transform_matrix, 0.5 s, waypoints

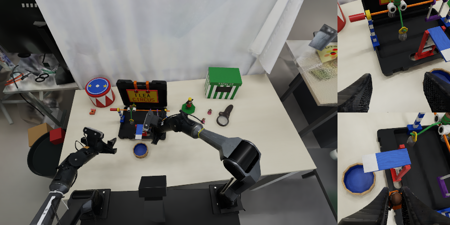R 291 31 188, 31 54 -78, 94 -30 16, 14. L 245 233 194, 71 -29 -64, -37 -93 0, 60. Camera -112 -33 950, 54 -3 -84, -5 -100 0
right matrix: 0.147 0.939 0.310 0.291 0.787 -0.301 0.539 0.031 0.600 0.164 -0.783 0.188; gripper: 0.014
left matrix: 0.596 -0.370 0.712 0.245 -0.234 -0.929 -0.287 0.233 0.768 0.004 -0.641 0.194; gripper: 0.060

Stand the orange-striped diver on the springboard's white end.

right matrix: 0.040 0.990 0.133 0.277 0.772 -0.115 0.625 0.090 0.635 0.078 -0.769 0.187; gripper: 0.000
left matrix: 0.597 -0.370 0.712 0.245 -0.233 -0.929 -0.287 0.233 0.767 0.006 -0.641 0.194; gripper: 0.061
